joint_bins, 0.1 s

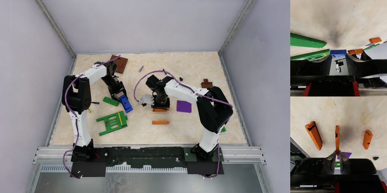R joints 41 105 74 -57 -2 -49, 254 -113 60, -2 7 -100, 100 -1 -2, 10. L joints -13 124 92 -65 23 -36, 325 142 49, -20 -37 -90, 45 -86 25, 46. Camera -108 -19 862, 48 3 -88, 0 -100 -3

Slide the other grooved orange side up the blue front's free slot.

128 128 128 128 128 128 0 128 128 128 128 128 128 99
